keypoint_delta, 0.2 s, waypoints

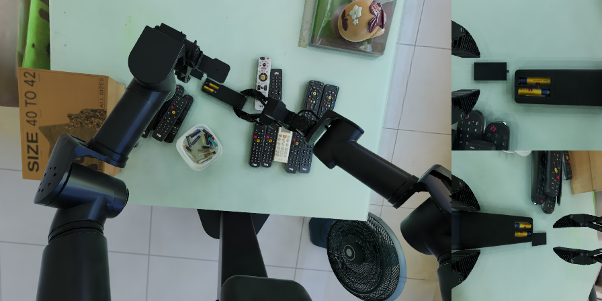R 54 765 70, -74 57 35, 43 0 90, 51. L -116 736 173, -4 100 2, -43 0 -90, 43. Camera 788, 0 99 -13, 100 0 0

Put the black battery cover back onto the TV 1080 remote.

R500500500518500537482500463 L492513508488499499492499507
